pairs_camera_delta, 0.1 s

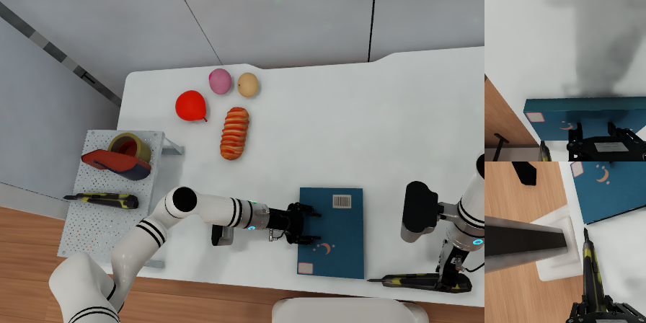R 375 217 719, 12 68 72, 38 -70 60, 31. L 163 147 864, 87 20 44, 8 -96 28, 46. Camera 919, -26 -29 -92

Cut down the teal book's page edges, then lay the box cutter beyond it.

R: position x=+0 y=+18 z=-5 rotation rx=-1.4 ry=+0.6 rz=+1.7 grip=-31 | L: position x=-1 y=+1 z=+4 rotation rx=+0.3 ry=-0.6 rz=+0.3 grip=+1
